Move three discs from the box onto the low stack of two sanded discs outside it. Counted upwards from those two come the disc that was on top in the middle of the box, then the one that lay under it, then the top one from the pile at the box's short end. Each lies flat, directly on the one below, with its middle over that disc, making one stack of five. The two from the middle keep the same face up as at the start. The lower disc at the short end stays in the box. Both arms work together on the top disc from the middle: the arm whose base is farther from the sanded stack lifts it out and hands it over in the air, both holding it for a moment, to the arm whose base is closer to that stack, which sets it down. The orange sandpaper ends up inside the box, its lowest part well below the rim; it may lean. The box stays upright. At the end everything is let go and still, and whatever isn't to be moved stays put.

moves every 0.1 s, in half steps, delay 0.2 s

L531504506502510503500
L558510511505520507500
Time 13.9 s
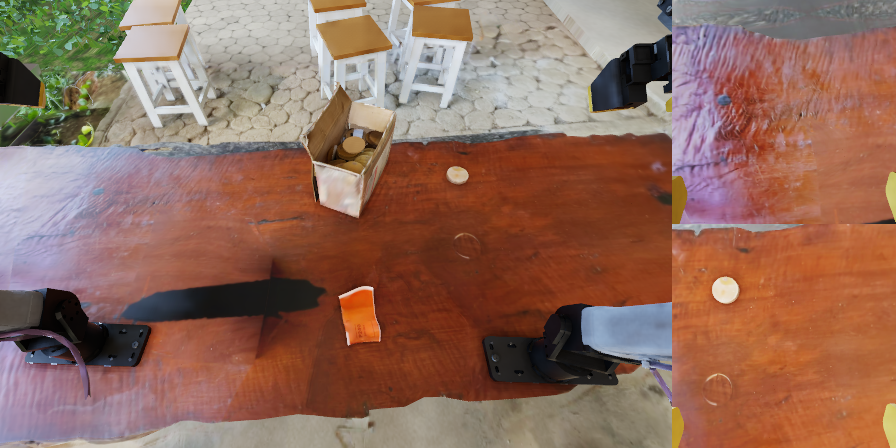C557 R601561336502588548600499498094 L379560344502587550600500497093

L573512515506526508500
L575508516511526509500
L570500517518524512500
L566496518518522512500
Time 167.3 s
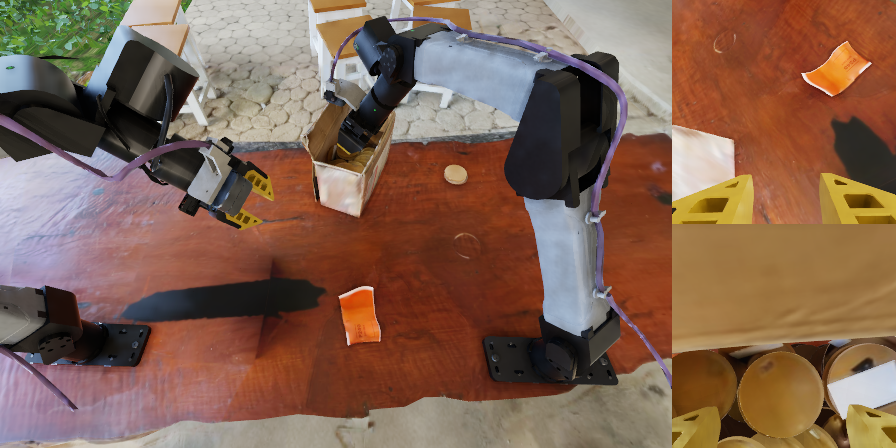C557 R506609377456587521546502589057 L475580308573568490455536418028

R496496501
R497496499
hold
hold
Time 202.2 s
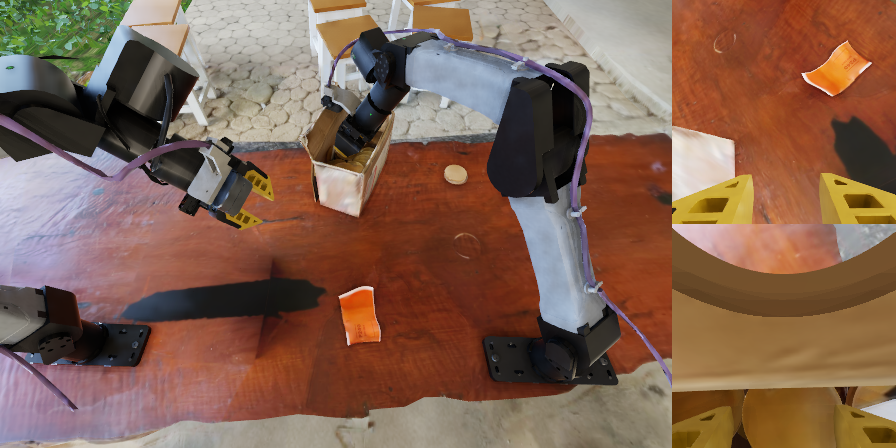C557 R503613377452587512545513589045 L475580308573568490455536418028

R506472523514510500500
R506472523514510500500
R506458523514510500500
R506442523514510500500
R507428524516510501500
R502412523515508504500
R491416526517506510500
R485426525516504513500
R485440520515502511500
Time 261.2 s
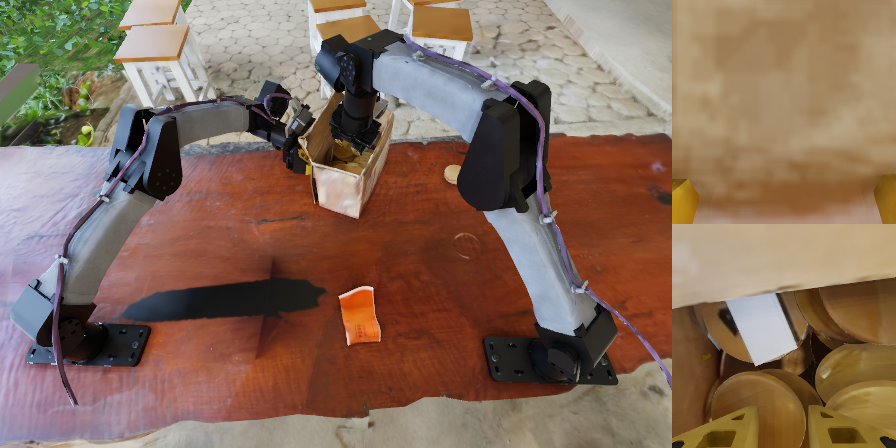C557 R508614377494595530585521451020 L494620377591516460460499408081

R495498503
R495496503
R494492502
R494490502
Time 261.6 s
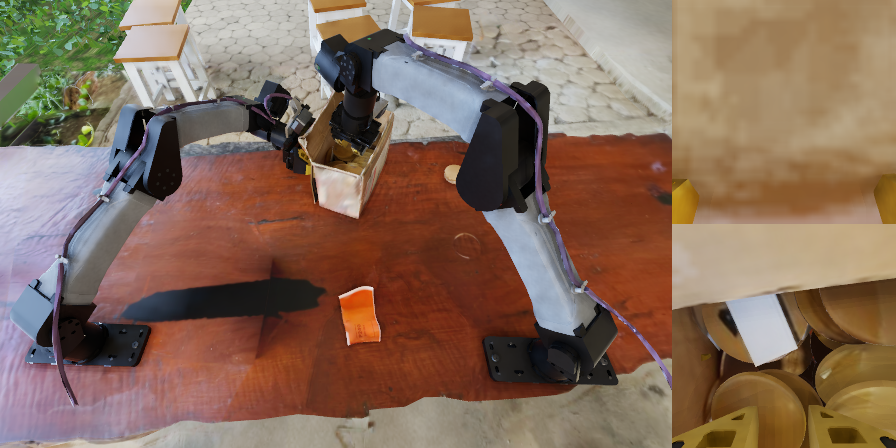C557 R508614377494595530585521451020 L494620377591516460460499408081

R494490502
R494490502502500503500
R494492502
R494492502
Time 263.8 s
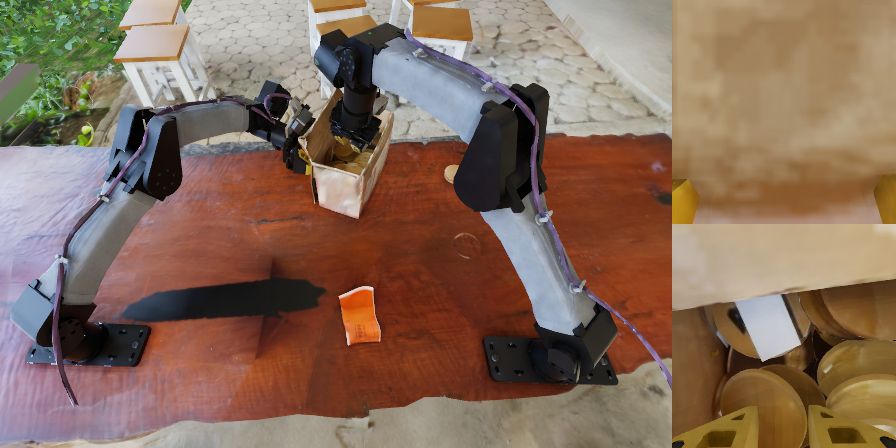C557 R507612377494595530584521451020 L494620377591516460460499408081

R497498502
R497494502
R497494502
R497494502
R497494502
R497494502
R497494502
R495492503503498505500
R495490503505498507500
R493486505506500508500
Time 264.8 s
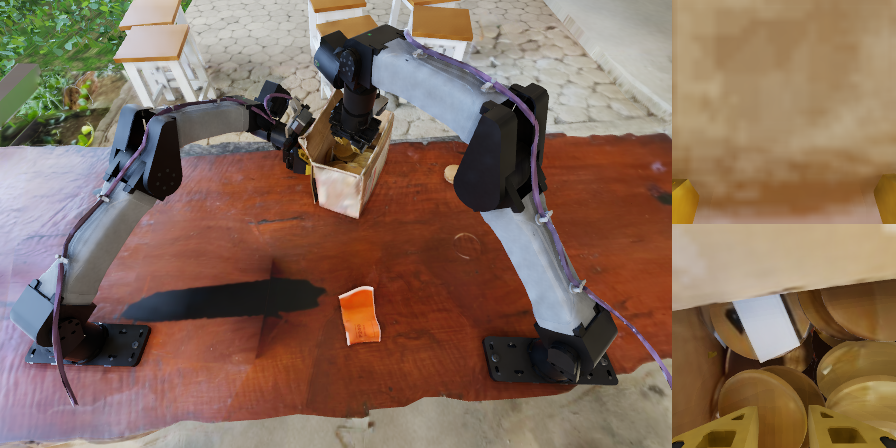C557 R507613377494595530584521450020 L494620377591516460460499408081

R495468506507500510500
R493466505508500512500
R492464506509498513500
R492460506510498515500
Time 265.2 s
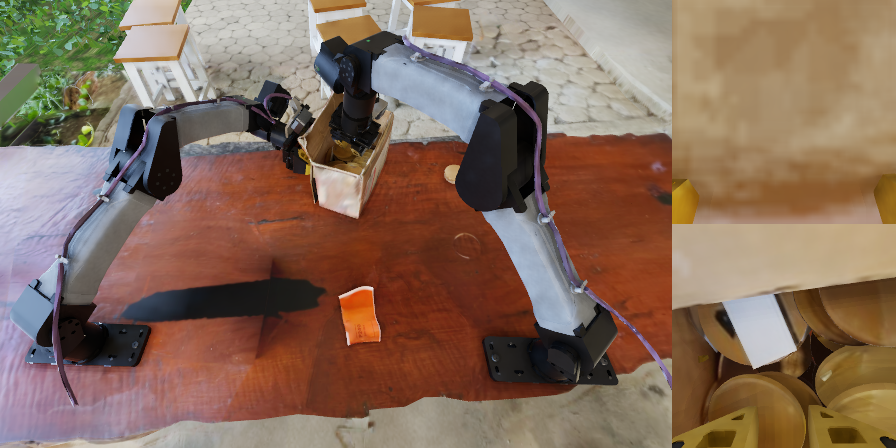C557 R507615377494595530584521451020 L494620377591516461460499408081

R490458507509498516500
R488456508507496517500
R488452508508496519500
R488450508509494520500
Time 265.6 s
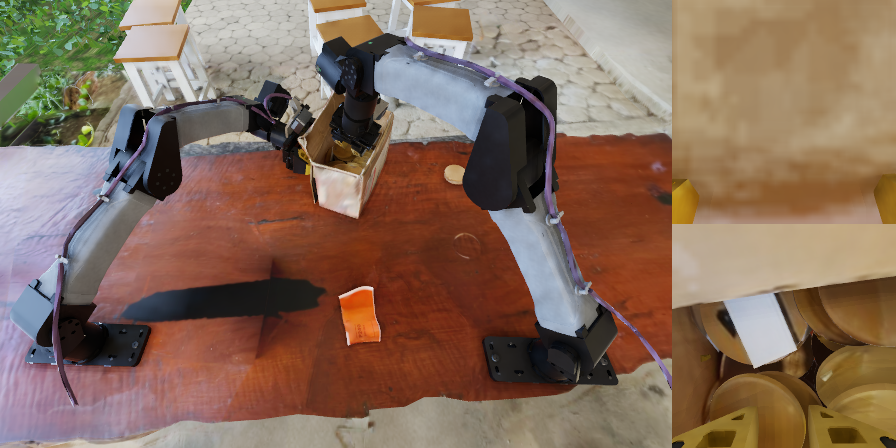C557 R507615377492595531584523451020 L494620377591516461460499408081

R488448508510494522500
R488444511511492524500 L502500496
R485442513511492524500
R483440514513490525500
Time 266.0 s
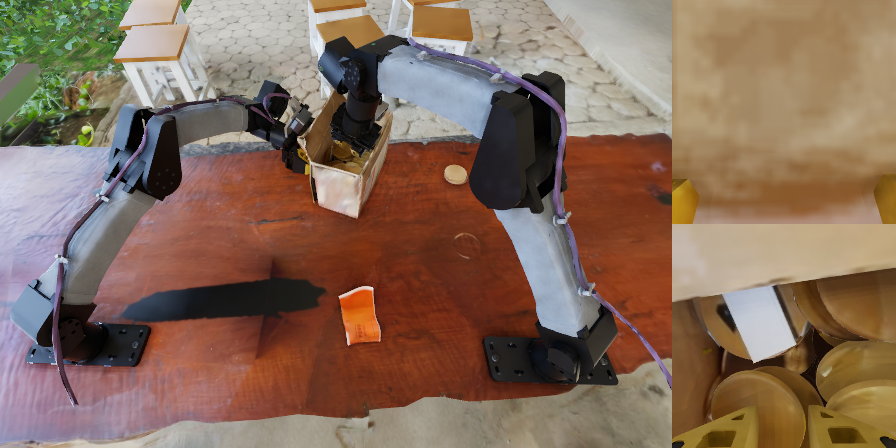C557 R507615377488594532583527452020 L494620378591516461460499408081

R484440516513490525500 L503496498
R481438515515488529495 L503496498
R480436516516488530495 L503494498
R476434519518488534495 L503494498
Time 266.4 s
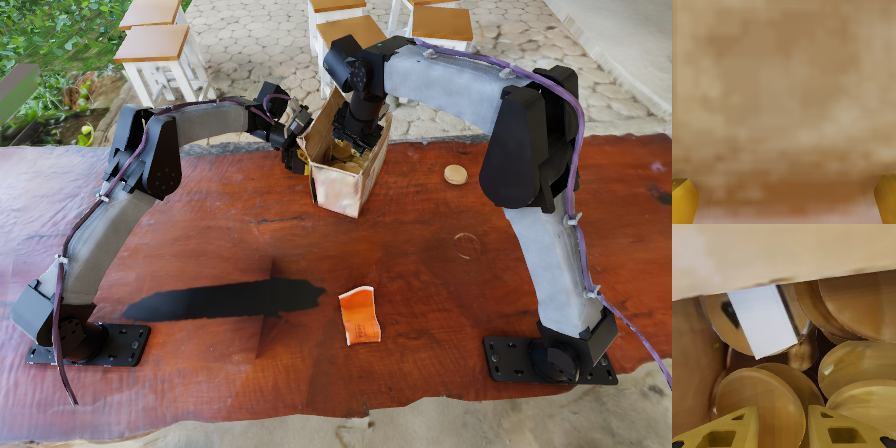C557 R507614377483593532583531453019 L494620378591516461461498408081

R473434521518488534500 L503494498
R469432522519486538500 L503496498
R467432523520484540500 L503496498
R464430525521482541495 L503496498
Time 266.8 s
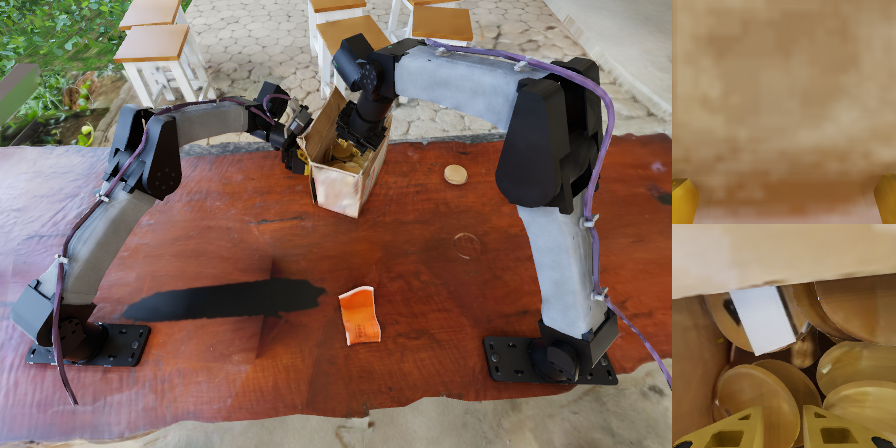C557 R507614377476592532581537455015 L494620378591516461461498408081

R461430525522482543495 L503496498
R461432525523484537500 L503496498
R458432524519488535500 L503496498
R458434524517492532500 L503496498
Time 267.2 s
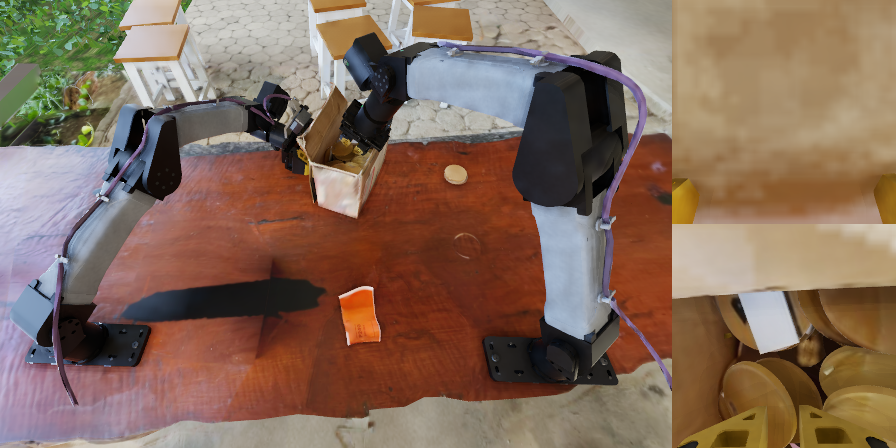C557 R507613377467589533580544460011 L494620378591516461461498408081

R460436523518492529500 L503496498
R460436523517494527500 L503496498
R460436523517494527500 L503496498
R460436523517494527500 L503496498
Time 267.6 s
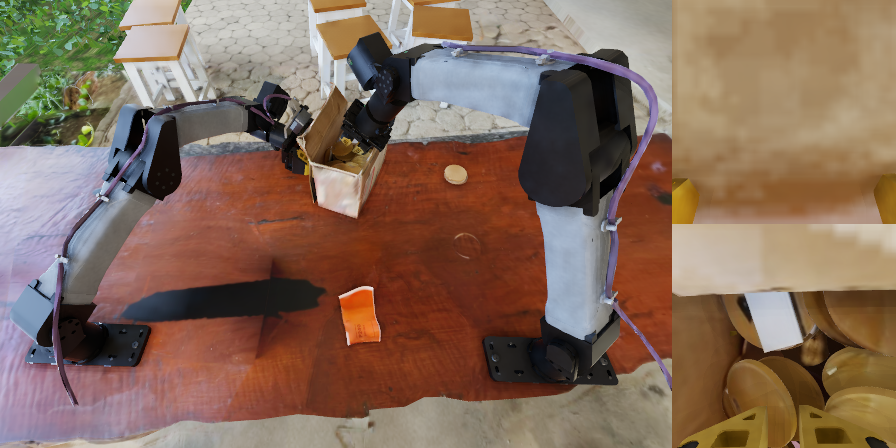C557 R507612377465588533580546461011 L494620378591516461461498408081

R460436523517494527500 L503496498
R460436523517494527500 L503496498
R462438522515494526500 L503496498
R462438522514494524500 L503496498
R462438522514494524500 L503496498
R463438521513494523500 L503496498
R464440522513494523500 L503496498
R466440521512496521500 L503496498
R465440519511496519500 L503496498
R465442519511496519500 L503496498
R468446520510496518500 L503496498
R468452517509496516500 L503496498
R470458516507496514500 L503496498
R473466514506496513500 L503496498
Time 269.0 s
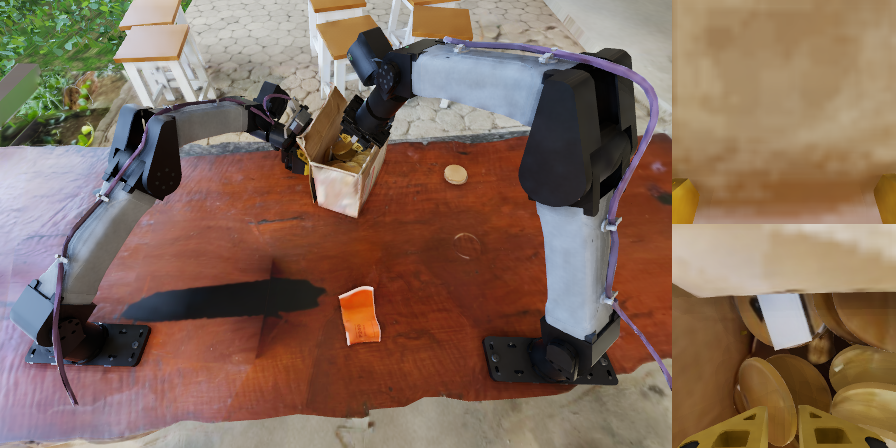C557 R507610377464587534579547461011 L494620378591516461461498408081

R477478509504496509500 L503496498
R482488503501496504500 L503496498
R489496498 L503496498
R495502496495498496500 L503496498
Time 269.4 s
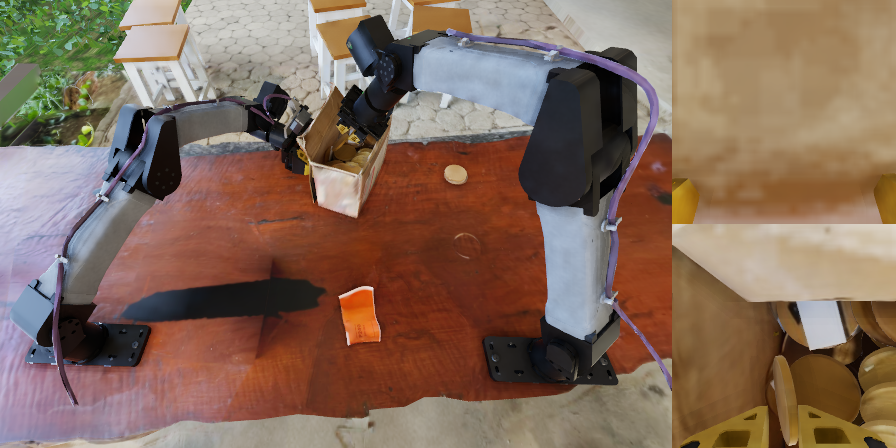C557 R504605380460584537577552464010 L494620378591516461461498408081

R505510497493502493500 L503496498
R512516496492502491500 L502496499
R519524489488504489500 L499496503
R521526488486504487500 L496496505
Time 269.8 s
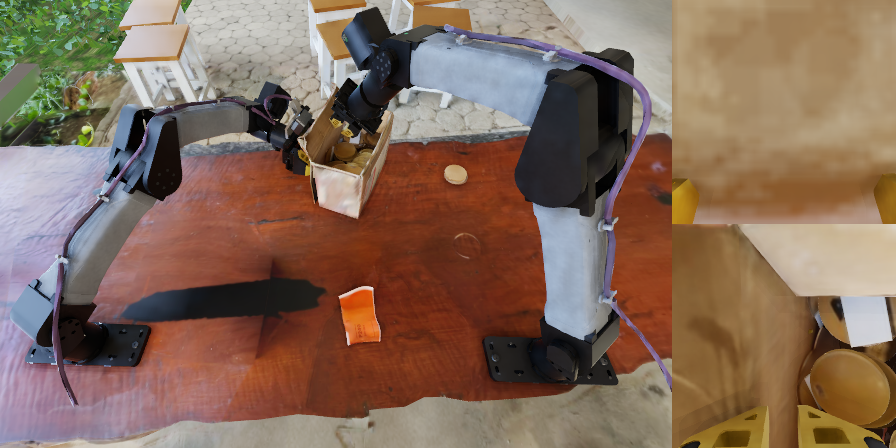C557 R501602380457582538576556467010 L494620377590516460460498408081

R517516493490504490500 L495496506
R512506496495502493500 L496496505
R510500500 L496496505
R507498503 L496496505
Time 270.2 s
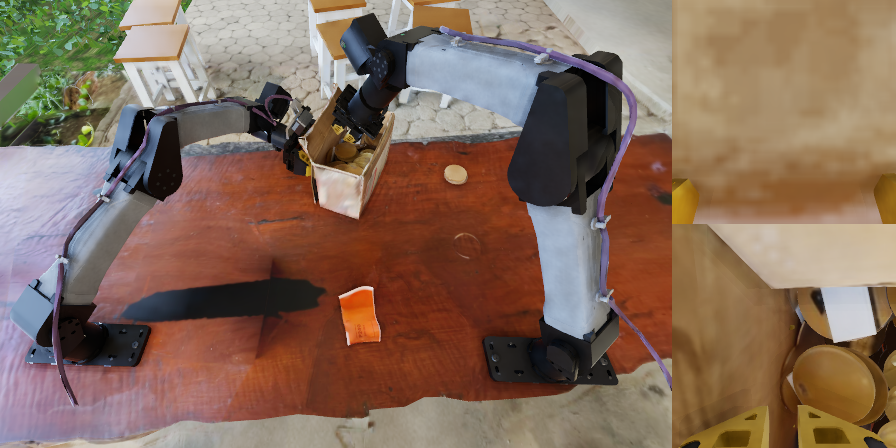C557 R502606379461586533578550463010 L495620377590516460460498408081

R505496507 L496496505
R505494507 L496496505
R502494506 L496496505
R501498504 L496496505
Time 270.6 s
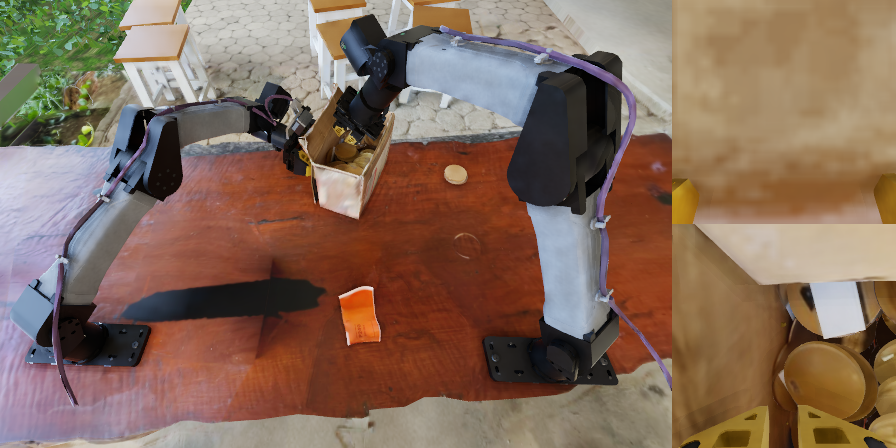C557 R503606378462587533579549463010 L495620377590516460460498408081

L496496505
L496496505
L496496505
L498496504
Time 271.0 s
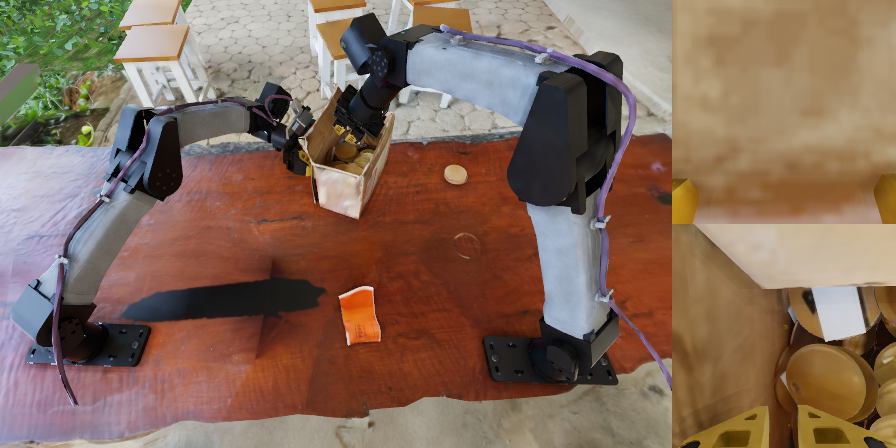C557 R503606378462586533579549463010 L495620377590516460460498408081

L499496503
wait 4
R506506498498504489505
R514512495497508478505
R522520492493512468509
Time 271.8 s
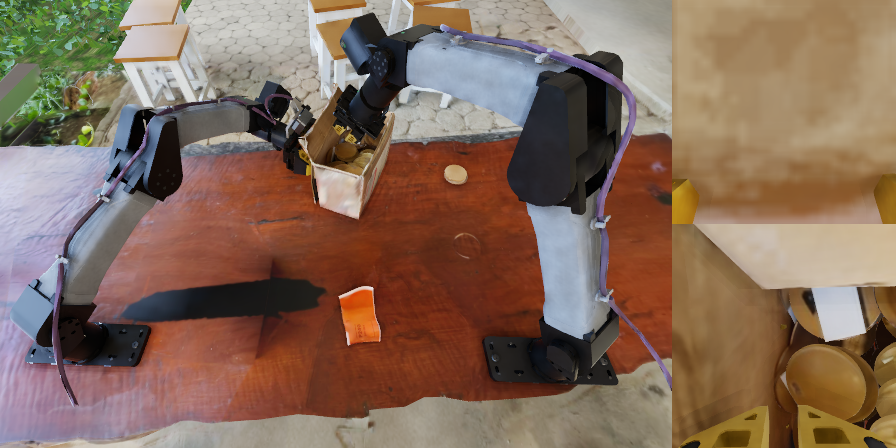C557 R503605379463586534579549463011 L495620377590516460460499408081

R526532482488514462506
R522532475487510467500
R521534471486508473500
R524530471489508476500
